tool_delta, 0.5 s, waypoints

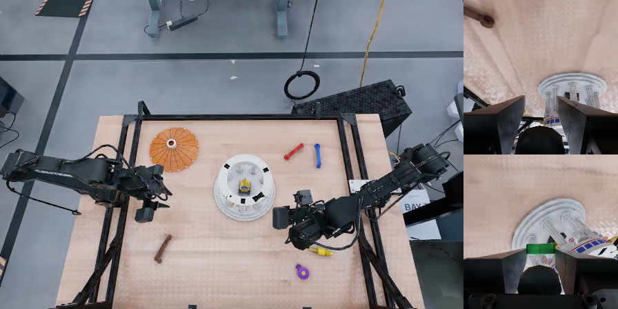R 148 906 197, -47 81 36, -88 -44 -18, 34. L -234 891 235, 59 80 -11, 8 7 99, 37. Camera 1040, -2 91 41, 100 2 0

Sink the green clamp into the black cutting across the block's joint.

R477532507500477472467 L500500500500500500501
